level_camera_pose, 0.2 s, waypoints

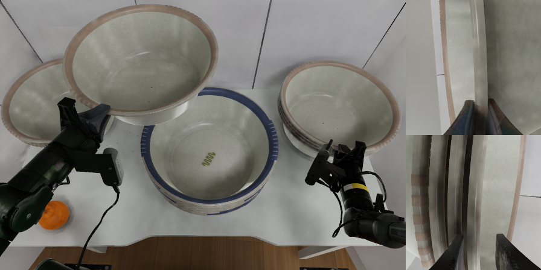R 371 627 324, 23 36 91, 9 -93 35, 20. L -202 415 304, 31 22 93, -7 98 -21, 8. Camera 804, -1 86 51, 100 1 0
R593657331523536591509407535020 L449604326531522593493598479008

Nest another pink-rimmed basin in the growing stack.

R593657331523536591509407535018 L456605321541524588490597479000
